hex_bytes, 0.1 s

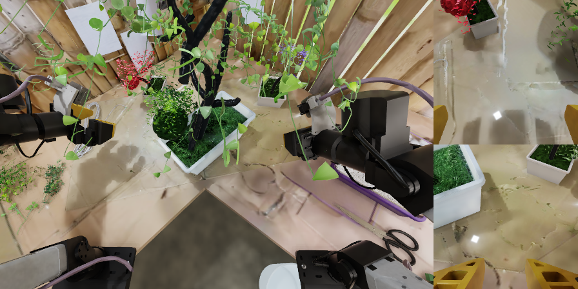R 196 383 235, -26 70 66, 94 3 33, 31. L -326 396 294, 41 66 63, 86 -5 -51, 94. Camera 566, -1 88 48, 100 1 0

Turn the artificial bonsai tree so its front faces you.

7D079289A83A83F7C7C0A7CB7F588C79F84D85C000
